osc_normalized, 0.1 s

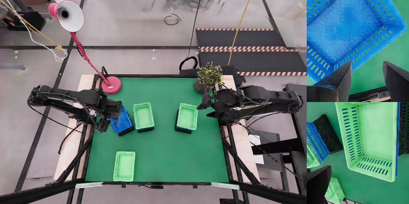R -2 -252 216, -1 58 -82, -29 -78 -55, 77. L -35 265 168, -10 -4 -99, -97 23 8, 31. Camera -252 8 922, 40 2 -92, 1 -100 -1

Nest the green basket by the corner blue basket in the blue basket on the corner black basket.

[0.000, 0.000, 0.000, 0.000, 0.000, 0.000, -0.99, -0.174, -0.005, -0.015, -0.033, -0.049, -0.219, 0.21]
